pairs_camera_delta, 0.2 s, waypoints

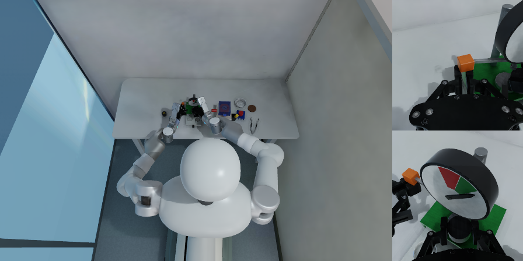R -3 -139 1459, -45 -46 77, 86 -45 24, 31. L -89 -162 1451, 29 -75 59, 96 26 -14, 5. Camera 1303, 0 -47 -89

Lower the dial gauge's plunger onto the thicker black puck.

R: position x=-4 y=-6 z=+3 rotation rx=+0.1 ry=+0.0 rz=-0.1 grip=-11 | L: position x=+0 y=+1 z=+1 rotation rx=-0.5 ry=+0.3 rz=+0.1 grip=-1
